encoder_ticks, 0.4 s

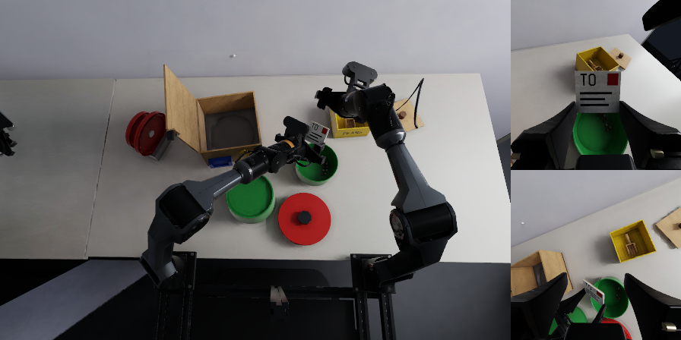R joints 15 102 -94 2 59 33, 431 -178 255, 45 14 -88, -25 -93 -27, 84. L joints -47 118 -80 -29 3 8, 368 -120 154, 52 -61 -60, -57 -77 29, 63. Camera -1 1 1031, 30 5 -95, 1 -100 -5
2220,3203,982,2065,2724,2424,84,1508,3391,1139,1719,2086,2144,63

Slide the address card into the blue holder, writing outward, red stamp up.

2253,3099,1024,2088,2762,2539,84,1408,3351,1234,1474,1826,2507,22
